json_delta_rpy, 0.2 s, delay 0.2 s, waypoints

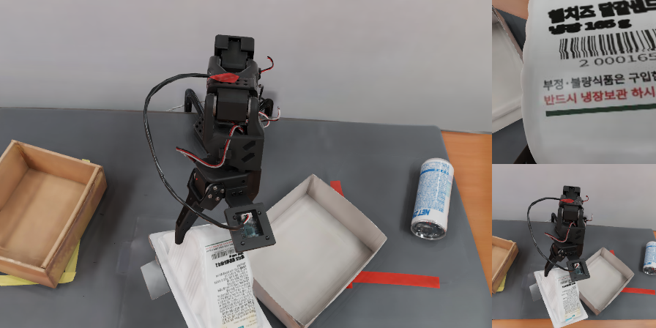R 248 -24 178, 45 -3 -89, 31 -93 18, 53. Camera 492 -42 686, -55 9 -83, 3 100 9

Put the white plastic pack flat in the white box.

{"arm": {"position": {"x": -11.8, "y": 21.2, "z": 10.8}, "rotation": {"roll": -6.3, "pitch": 0.1, "yaw": 15.7}, "grip": 0.27}}
